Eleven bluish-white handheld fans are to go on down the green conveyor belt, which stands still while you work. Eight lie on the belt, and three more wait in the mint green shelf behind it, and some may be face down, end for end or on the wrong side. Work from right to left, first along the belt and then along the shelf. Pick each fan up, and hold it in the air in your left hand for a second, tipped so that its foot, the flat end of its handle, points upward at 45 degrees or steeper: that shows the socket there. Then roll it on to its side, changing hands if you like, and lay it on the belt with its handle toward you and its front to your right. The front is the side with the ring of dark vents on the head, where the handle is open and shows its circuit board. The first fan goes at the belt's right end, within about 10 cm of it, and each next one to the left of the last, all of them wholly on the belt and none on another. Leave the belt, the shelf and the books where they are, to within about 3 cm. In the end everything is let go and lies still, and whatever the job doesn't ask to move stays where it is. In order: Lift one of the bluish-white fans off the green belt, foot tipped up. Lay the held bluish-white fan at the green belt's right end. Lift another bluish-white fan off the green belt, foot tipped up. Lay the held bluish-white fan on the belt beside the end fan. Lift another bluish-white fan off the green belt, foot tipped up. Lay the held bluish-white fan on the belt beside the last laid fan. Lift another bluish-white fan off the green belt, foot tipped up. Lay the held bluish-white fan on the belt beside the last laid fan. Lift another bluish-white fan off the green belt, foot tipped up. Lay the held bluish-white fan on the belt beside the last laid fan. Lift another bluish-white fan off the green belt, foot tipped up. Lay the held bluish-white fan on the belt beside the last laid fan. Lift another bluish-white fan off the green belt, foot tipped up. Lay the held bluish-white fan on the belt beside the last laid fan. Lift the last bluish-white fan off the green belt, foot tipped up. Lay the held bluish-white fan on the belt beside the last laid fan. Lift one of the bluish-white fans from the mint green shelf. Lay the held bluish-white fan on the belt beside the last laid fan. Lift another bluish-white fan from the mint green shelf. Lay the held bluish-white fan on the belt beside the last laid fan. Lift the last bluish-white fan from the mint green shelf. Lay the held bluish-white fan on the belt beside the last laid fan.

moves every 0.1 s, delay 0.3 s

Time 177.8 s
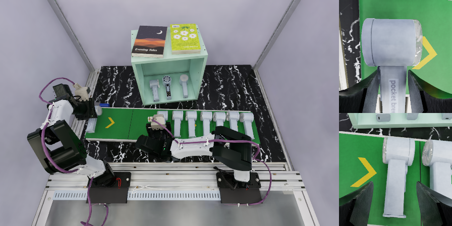C559 R487684345495527596600495507059 L397688358508588548599488505038

R473460499510467496500 L543479493487487473490
R472457498511466497500 L542478494487487472490
R472458497511466497500 L542476494487487472490
R473461495511465496500 L542475494488487472490
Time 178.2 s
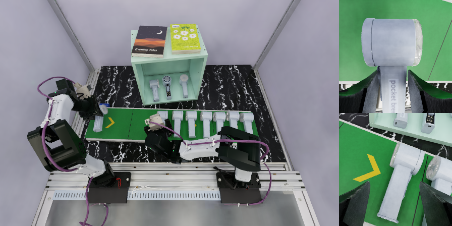C559 R485683345475526593594482530067 L408684356520589540594470519038

R474463494510465495500 L541474494488487472490
R475465492509465494500 L541473494488487472490
R476463491509465494500 L540472495487488471490
R477462489509464494500 L539471495487488471490
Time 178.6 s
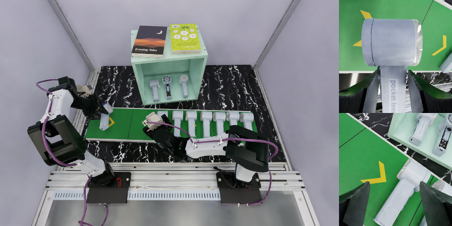C559 R481678346453523585581473552067 L417680355535588533582455534038

R477463488509464494500 L539471496487488471490
R477462487509464494500 L538470496487487470490
R476459487510463495500 L537469496488487470490
R474454487510463496500 L536468497488487470490
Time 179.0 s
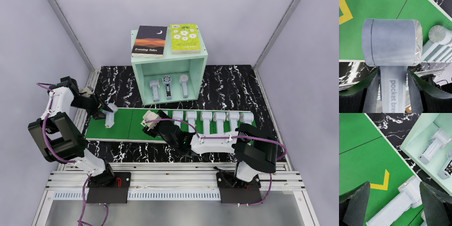C559 R477673347435524572562464569067 L425676355549583528567444549038

R474449487511463498500 L534470497488488471490
R476448485511463498500 L534472496488489471490
R478449484510463498500 L532474495488490472490
R480450484510463498500 L530476494488490473490
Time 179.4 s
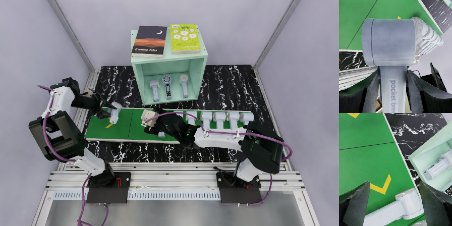C559 R474670347421530553538456581067 L432671355561574528549437561038

R480451486510466499500 L528476494489491474490
R481456488510469499500 L526476494490492475490
R481469491507478501500 L524475495492492477490
R482483495504486501500 L522474496494493478490
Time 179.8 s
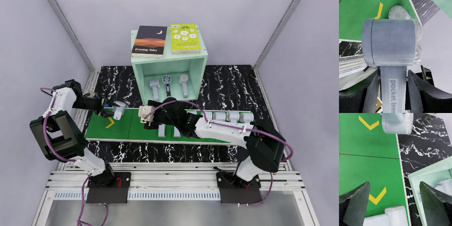C559 R469661347411531532514450586067 L438668355571565528531436570038

R486492494502491501500 L518476496496494482490
R486490494502493502500 L517474496497495483490
R484481494503494504500 L517473495498495484490
R485476495504494506500 L515474495499496485490
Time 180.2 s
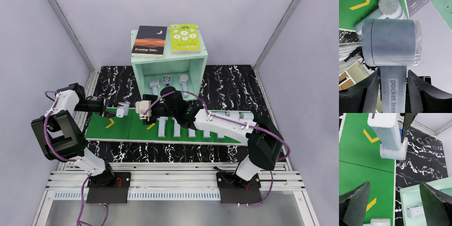C559 R466654348407531521501446584067 L442667355577557527517440578038

R484476494504494506500 L515475494499496485490
R484478492503493505500 L514475494498496485490
R483478492503493505500 L513476494498497486490
R485478491504493506500 L514478492498498487490
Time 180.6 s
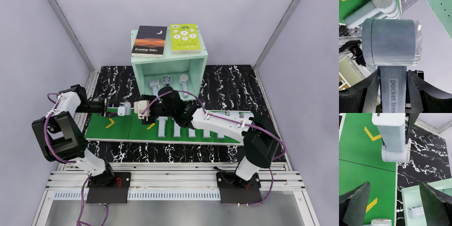C559 R464656349408533521500446584067 L444665355580552529509441580038

R488479490503493505500 L514479490499498488490
R489480490503493505500 L513481489499499489490
R489480490503493505500 L511480491500499490490
R489480490503493505500 L508479494501499491490
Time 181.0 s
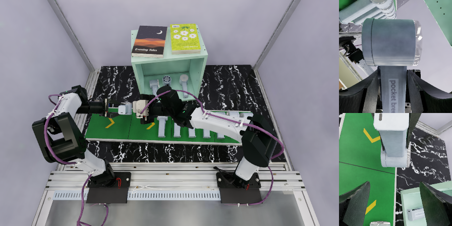C559 R463655349408532521500446584067 L446664355582549529504444582038

R490481491503494505500 L508480494501499491490
R492485493502495504500 L508480494501500491490
R496491496502497503500 L508481494502500491490
R498495499 L507482494501500492490
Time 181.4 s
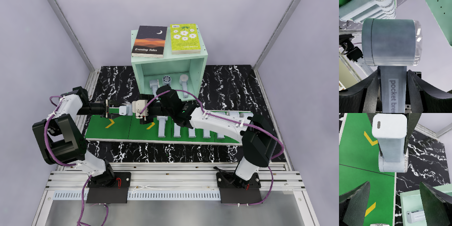C559 R462653348407531519499445584067 L447664354582549529503445583038

R499497501 L506487495500500493490
L504491496499500495490
L502496498498500497490
hold
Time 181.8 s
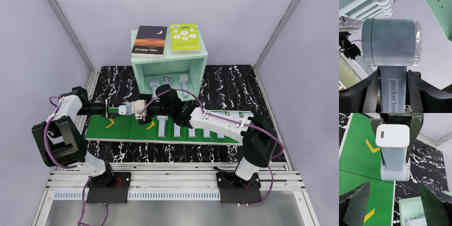C559 R460651347405528516497444583067 L448661353584545531501443582038

hold
R501502501
R501502501 L499502501
R501502501 L499502501
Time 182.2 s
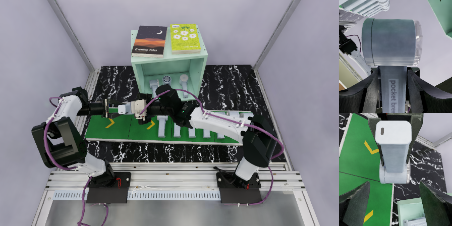C559 R460650347405527516498444583067 L449659352586542530498444583038

R501502501 L499502501
R501502500 L499502501
R501502500 L499502501
R501502500 L499502501
R501502500 L499502501
R498499499498502499500 L499502501
R493496497497504499500 L499502501
R484492494497503499500
R476488491497502500500
R475492493
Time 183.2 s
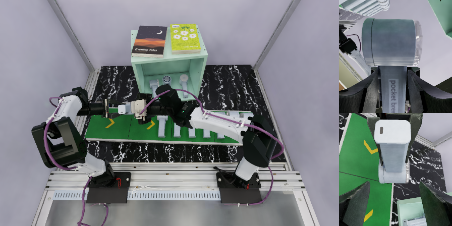C559 R460650347405527517498443582067 L449659352586542530498444583038

R478499496497501499500
R483504499497501498500
R486505500497500498500
R489503499
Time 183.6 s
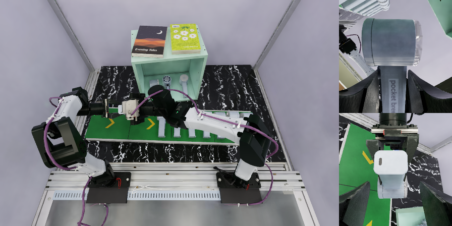C559 R452645344405525517500443582067 L449659352586542530498444583038

R491501498
R494499497498500499460
R496499497498500500460
R498500498498500500460
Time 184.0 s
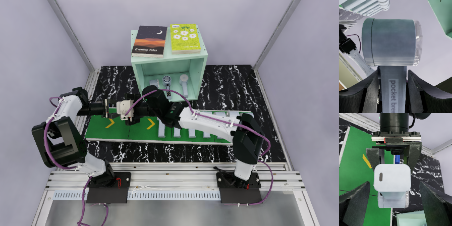C559 R448646344405525517499443582067 L449659352586542530498444583038

R498500499498500500464
R498500499498500500464
R498500499498500500464
L500500500501500501527
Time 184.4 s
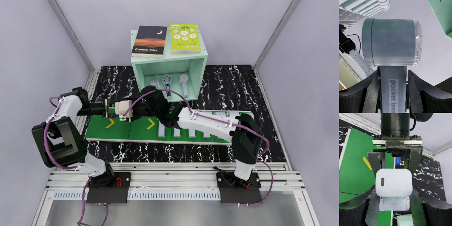C559 R447646344405525516499443582037 L449659352586541530498444583038

L500500500501500501527
L500500500501500501526
R499495499
R499488500502500502490
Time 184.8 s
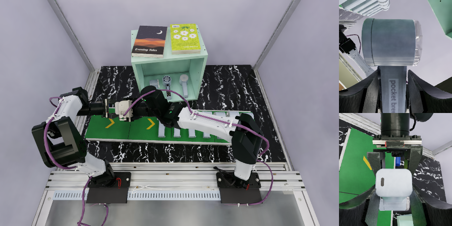C559 R447647344405526516499444583037 L449659352586542530498444583049

R499484500503500503490
R499486500503500503490
R500491500502500502490 L492500493499502501500
R501494501 L483501486499504502500
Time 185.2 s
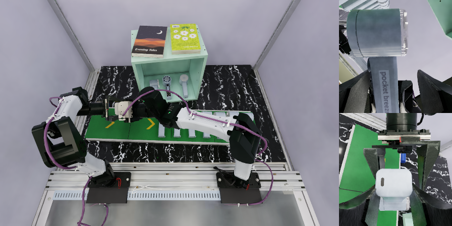C559 R447649344405528516498446584037 L449659352586542530498444583063

R502494501 L469500486500506503500
R501494501 L459502488500506504500
R501494501 L469502488500506504500
R505499500504497495490 L477501485503508509500
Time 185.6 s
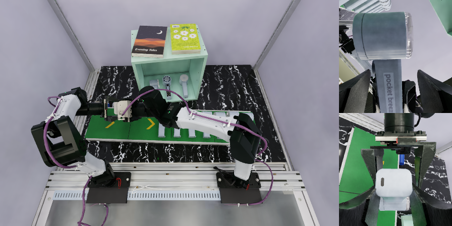C559 R446648343405527516498446584037 L447659351586542530500443582063

R508504498507495489490 L484499483506510514500
R513510498510492483490 L484498485509512519500
R516518498511491478490 L483498486510512521500
R519528499512490474490 L484499484510512522500
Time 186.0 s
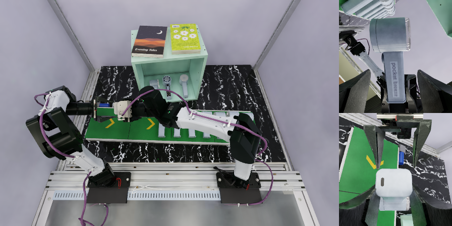C559 R447648343405528516497445583037 L436660351583547529506440580063

R521535500512490471490 L485497483511512523500
R521542502512490469490 L485495482511512524500
R521550503511490468490 L484495482511513524500
R520557502511490466490 L483495483511513524500
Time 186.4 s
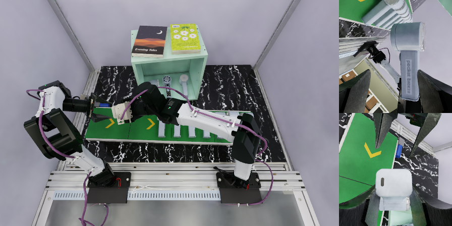C559 R449647343409540514483436575037 L431660349576559527526435572063

R521560501510490465490 L483496484510513524500
R521557499510490465490 L482495484510513525500
R521552498511489466490 L482494485510513525500
R522550498511489466490 L481493485510513526500
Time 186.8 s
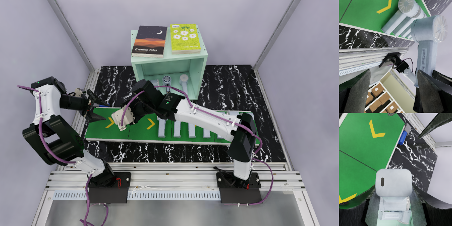C559 R453651345419557513463432563037 L427658347564571528547435559063

R523549498511489466490 L481493486510514526500
R523550499511489466490 L481493487510514526500
R524550499511490465490 L480493489510514526500
R524549499511490465490 L479493490510514527500
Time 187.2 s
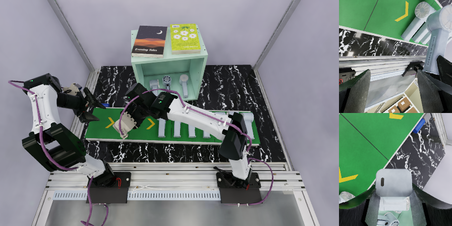C559 R456659345433573515441436550037 L422656344550581530566442547063

R525547499511490465490 L478492491510515527500
R526545499511490465490 L477491493511515527500
R527543500511490464490 L476489494511514527500
R527541501512490464490 L476489496511514526500
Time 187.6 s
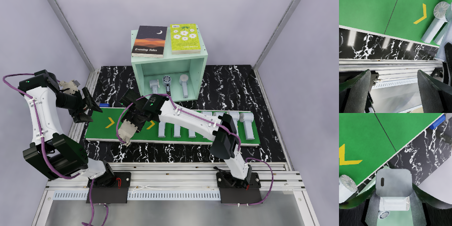C559 R458666346450584520424446536037 L418654340535588533582454534063

R528540501512491464490 L477488497510513524500
R530539501512491463490 L479489498509512522500
R530537502513491463490 L480489499509511521500
R527536503513491464490 L482489500508510519500
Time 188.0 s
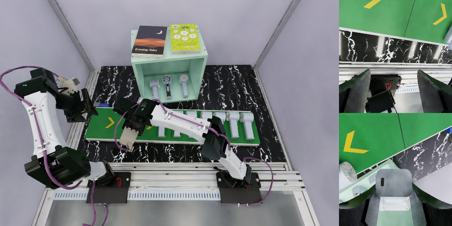C559 R459672346467590528410461522037 L414652337520590538593471520063

R525535503513492466490 L483489500508510518500
R520536502510494473490 L484491500506509517500
R517536502508497479490 L485493501506508516500
R518536501504499484490 L489494500505507512500
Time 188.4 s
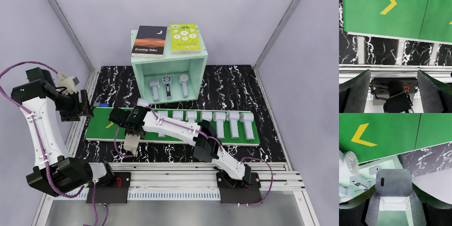C559 R461679346484592537403480509037 L410649336510590543598485510063

R519540501502500485490 L492495500504505509500
R521542499500500486490 L494498500503503506500
R521539499500501487490 L494501501501502505500
R521536499500501487490 L494502502501502504500
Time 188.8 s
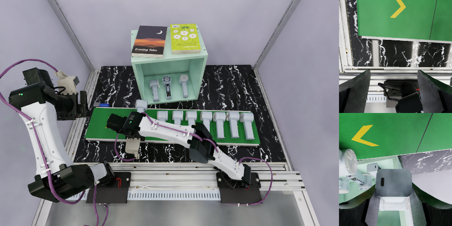C559 R460683346491590543401488504037 L408646335503588547600495503063

R521530500501501488490 L493503502500501504500
R520525500501501489490 L494503503500501504500
R522526499501501488490 L494503503500501504500
R523523499500501488490 L495503502500501503500
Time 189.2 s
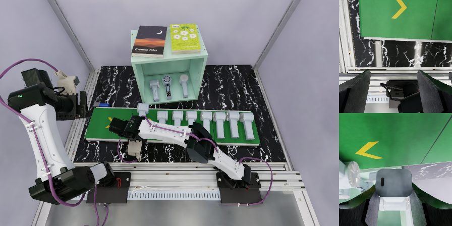C559 R461690346493590542401490504037 L408645334502587549600497501063

R522521499501501488490 L496502502
R524520499500501488490 L498500501
R526520498500501487490
R528521498500501486490
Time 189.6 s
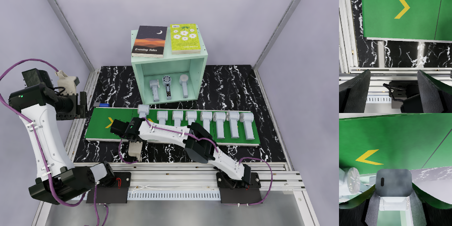C559 R461694346493590542401490504037 L407646334501588548600499501063

R527518498500501486490
R525514499500501487490
R524513499500501488490
R524513499500501488490
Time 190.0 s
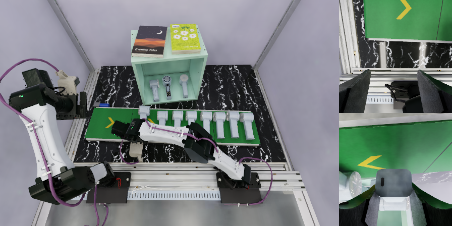C559 R462696345494591542400492504037 L407646335500587549600500500063

R524513499500501488490
R524513499500501488490
R522511499500501489490
R519508499500501490490
R514505500500500493490
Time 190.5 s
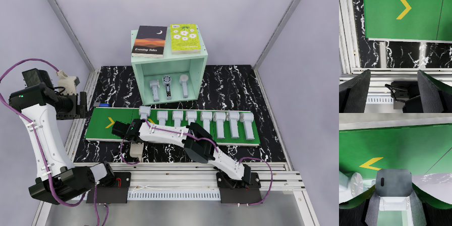C559 R463697345496591542400493504037 L407646335500587549600500500063

R509504500500500495490
R505504500
hold
hold
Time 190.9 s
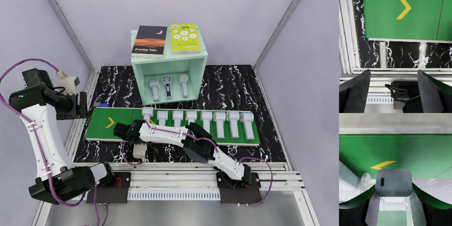C559 R467699345503591542400501505037 L407646335500587549600500500063

hold
hold
hold
hold
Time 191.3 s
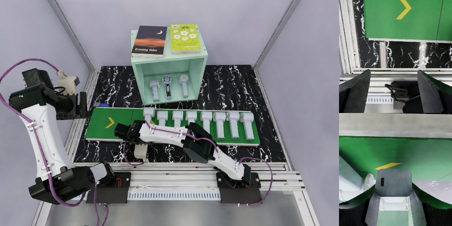C559 R468699345504591542400503504037 L407646335500587549600500500063

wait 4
R502505499501500501490
R505509498502500502490
R507513498
R506508498503500502490
R501501499501500504490
R500504497500500504490
R501503499500500503522
R501503498500500502522
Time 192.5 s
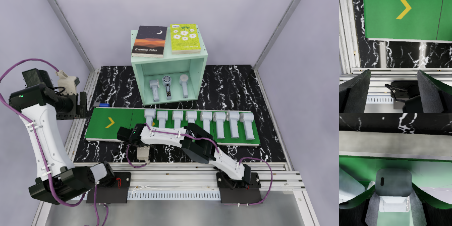C559 R470704345505589545400504503037 L407646335500587548600500500063

R501503497499500502521
R500501497
R501501497
R502500497
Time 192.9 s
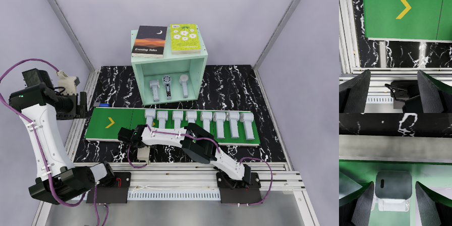C559 R470704345504589546400503503057 L407646335500588548600500500063

R507490495497501499500
R511478493496502497500
R509456496497504502500
R505435500497507507500
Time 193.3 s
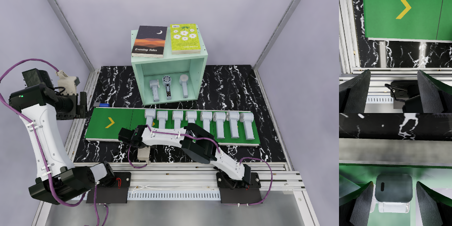C559 R471705345504589546400503503058 L407646335500588548600500500063

R497434507499511517500
R493442513501514523500
R502463515500517523500
R506479516499518523500
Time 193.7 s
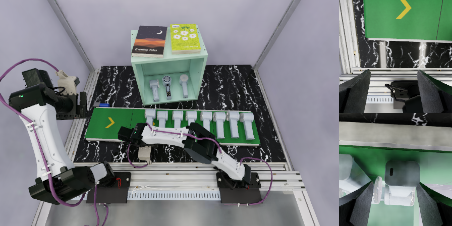C559 R472698344506589545400504505058 L407646335500587548600500500063

R511487516498520523495
R512487517498521525495
R509482518499522527500
R508480518500522529500
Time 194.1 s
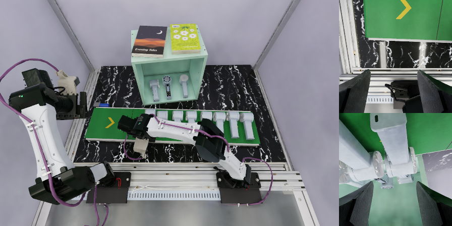C559 R474687349496588547403486519058 L407646335500587548600500500063

R507479518500522529500
R508482517500522529500
R507482518500522529500
R508484518500522529500
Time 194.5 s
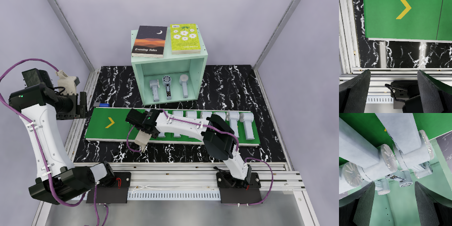C559 R480686354490587548413469538054 L407646335500587548600500500063

R507484518500521530500
R506484517500521530500
R506483517501521530500
R504482517501522531500
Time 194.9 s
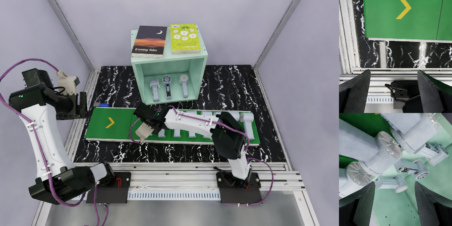C559 R486684359483584552430453554054 L407646335500587548600500500063

R505483517501522531500
R506484517501522531500
R506484517501522531500
R506485517502521531500
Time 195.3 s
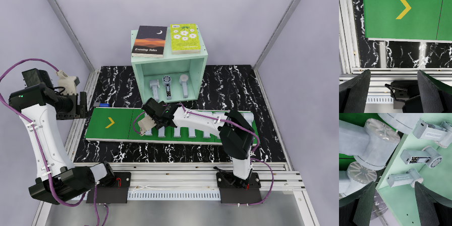C559 R491682364478579557453441565054 L407646335500587549600500500063

R505485516502521531500
R506485516502521531500
R505485516502522531500
R506484517503522531500
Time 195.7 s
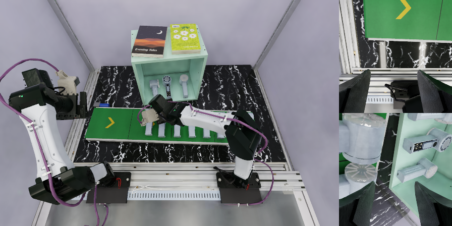C559 R497682368475574562481433572054 L407646335500587549600500500063

R506485517503522531500
R507485516503522531500
R508485517504523531500
R508485517504523531500
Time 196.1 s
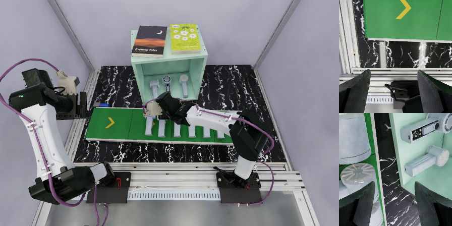C559 R502682371474569567509432573054 L407646335500587549600500500063

R509486516505523531500
R509486516505523530500
R509487516505523530500
R508486516505523531500
